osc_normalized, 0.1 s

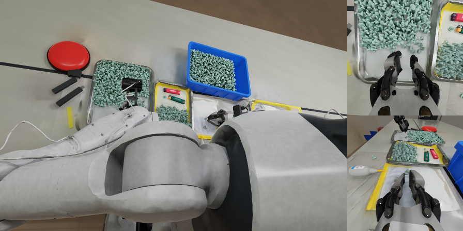R 345 -90 37, 0 99 -16, 100 1 8, 11. L 338 257 61, 63 4 -78, 7 -100 1, 22. Camera -63 317 802, 45 -27 -85, -2 -96 29

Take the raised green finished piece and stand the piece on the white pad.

[-0.004, -0.001, -0.003, 0.000, 0.000, 0.000, 0.85, -0.007, 0.026, -0.041, -0.002, 0.010, 0.026, 0.63]
